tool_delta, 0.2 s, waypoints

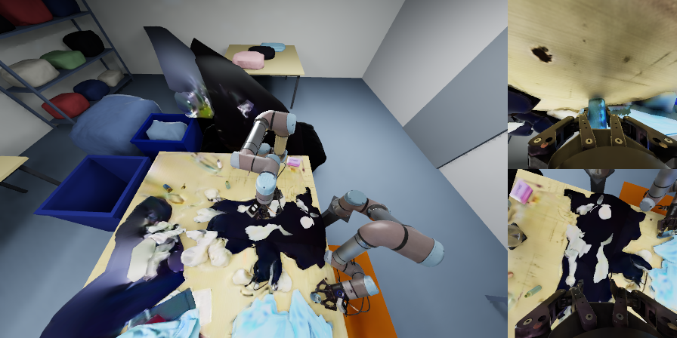R 48 786 275, 0 100 0, 25 0 -97, 60. L 357 1117 -129, -83 52 -22, 26 0 -97, 38. Camera 1152, 0 82 57, 100 0 0

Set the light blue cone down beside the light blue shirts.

R500500500500500501501 L503500502500500500462
